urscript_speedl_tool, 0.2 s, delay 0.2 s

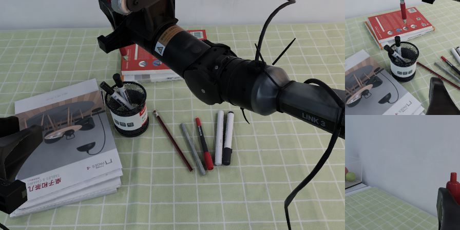R -110 254 439, -71 -7 71, 71 -3 71, 15. L -175 254 181, 36 43 83, 91 0 -40, 26. Camera 558, -2 78 62, 100 3 0

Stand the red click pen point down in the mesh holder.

speedl(in_tool([-0.021, 0.006, 0.003, 0.00, -0.03, -0.01]), a=5) # right
rq_move(227) # right
speedl(in_tool([0.000, 0.004, -0.001, 0.00, 0.00, 0.00]), a=5) # left
rq_move(186) # left
